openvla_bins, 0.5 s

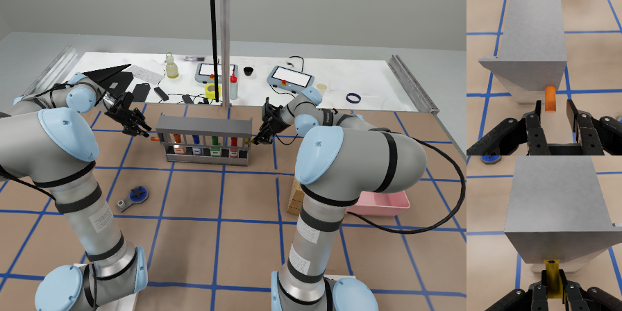R 103 -66 1090, -59 48 65, 6 -78 63, 18. L -368 -102 1055, 63 52 58, -6 77 -63, 36. Camera 949, 1 -63 -78

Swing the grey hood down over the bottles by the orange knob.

125 128 128 128 128 128 0 128 128 128 128 128 128 104
